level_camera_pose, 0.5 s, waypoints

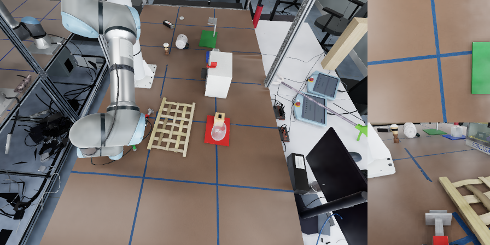R -240 984 724, 38 54 75, 90 0 -45, 36. L 250 802 1930, -5 100 2, -19 1 -98, 88. Camera 1014, 1 82 57, 100 -1 0
R440746431538554575590500455036 L563700732495600502481501402088

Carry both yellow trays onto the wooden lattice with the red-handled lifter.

R442749434537555575589501455036
